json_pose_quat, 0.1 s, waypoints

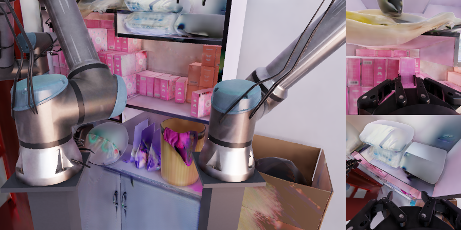R 377 -163 450, 52 1 -85, -2 -100 -3, 88. L 710 276 280, 82 -57 -1, -57 -82 5, 36. Camera -564 -3 373, 93 -12 -35, -11 -99 5
{"right": {"position": [0.377, -0.163, 0.450], "rotation": [0.010, -0.963, 0.012, -0.270], "gripper": 0.088}, "left": {"position": [0.710, 0.276, 0.280], "rotation": [0.225, 0.683, -0.195, 0.667], "gripper": 0.036}}

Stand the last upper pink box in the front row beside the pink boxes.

{"left": {"position": [0.731, 0.268, 0.277], "rotation": [0.226, 0.681, -0.199, 0.668], "gripper": 0.000}}
